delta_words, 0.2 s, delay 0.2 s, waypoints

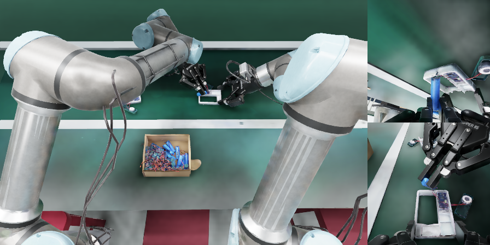R 146 857 573, -74 67 1, 4 3 100, 63. L 77 817 569, 55 57 -61, 65 16 74, 13. Camera 869, 0 88 47, 100 0 0

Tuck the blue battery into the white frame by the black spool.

R right 1 away 1 tipaway 0 close 13 L right 13 down 2 near 4 tipaway 2 ccw 13 tipleft 10 close 12
